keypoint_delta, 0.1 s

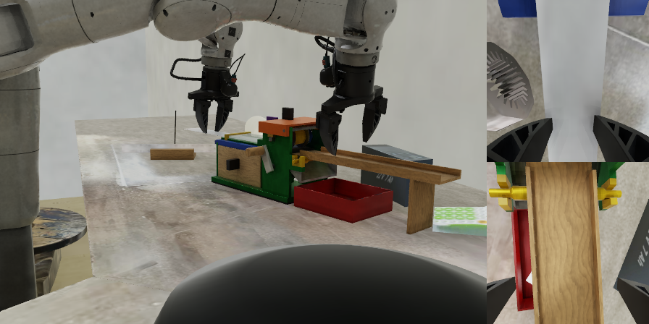R 208 153 981, 2 96 29, 79 -19 58, 89. L -84 176 1347, -9 99 12, -77 0 -64, 44. Camera 294, 0 19 98, 100 0 0

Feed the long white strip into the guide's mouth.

R500500500496501498504499503 L509500487504500504497500497
